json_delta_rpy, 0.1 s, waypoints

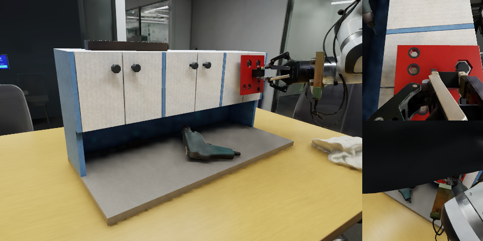R 643 -91 269, 68 72 -10, 12 1 99, 29. Camera 43 545 360, 83 -46 -31, -47 -88 3

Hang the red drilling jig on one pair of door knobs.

{"arm": {"position": {"x": 2.2, "y": 0.2, "z": -1.1}, "rotation": {"roll": -0.2, "pitch": 1.3, "yaw": -0.3}, "grip": 0.00}}
